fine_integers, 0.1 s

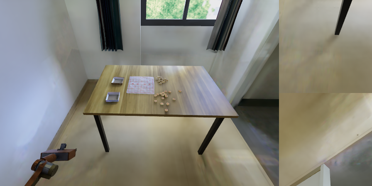R 439 -666 255, 0 0 -100, 74 -67 0, 84. L 612 471 -72, 65 2 -76, 2 -100 -1, 84. Base. Head 0 40. Camera 163 2 778, 78 -1 -63, -1 -100 0
43930,-66609,25456,28681,12805,-81,8395,61161,47069,-7234,-29374,-180,-10786,8400,0,0,0,2,6919

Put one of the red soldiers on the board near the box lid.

43916,-66615,25447,28680,12803,-71,8394,61154,47085,-7226,-29383,-209,-10769,8306,922,211,200,0,6915
